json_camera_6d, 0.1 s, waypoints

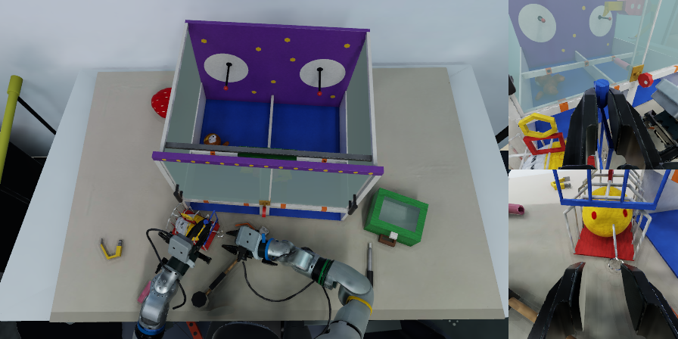R -72 195 1008, -88 -9 46, 28 -89 37, 34. L -118 133 901, 51 -77 39, 86 46 -22, 10. Camera 1044, -1 -39 -92
{"right": {"position": [-0.072, 0.195, 1.008], "rotation": [-0.376, -0.457, -0.806, 0.283, -0.885, 0.369], "gripper": 0.034}, "left": {"position": [-0.118, 0.133, 0.901], "rotation": [0.005, -0.445, -0.895, 0.861, 0.457, -0.222], "gripper": 0.010}}

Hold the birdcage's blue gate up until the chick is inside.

{"right": {"position": [-0.057, 0.199, 0.988], "rotation": [-0.357, -0.455, -0.816, 0.279, -0.885, 0.372], "gripper": 0.035}, "left": {"position": [-0.118, 0.137, 0.910], "rotation": [0.011, -0.445, -0.895, 0.858, 0.463, -0.220], "gripper": 0.000}}
